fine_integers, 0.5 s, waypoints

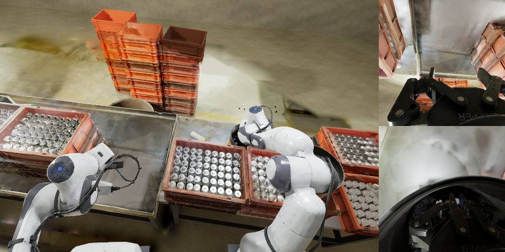R 630 -446 91, 0 -28 -96, -98 -20 6, 14. L 348 359 362, 49 0 -87, 1 100 1, 88. Camera -42 33 1126, 62 -3 -78, -2 -100 3
62999,-44643,9099,22608,-18307,2564,1431,34756,35901,36161,98,26326,69,8777

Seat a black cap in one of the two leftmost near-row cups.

61329,-41631,25348,20775,-19782,2684,32,34756,35902,36166,98,26326,70,8840
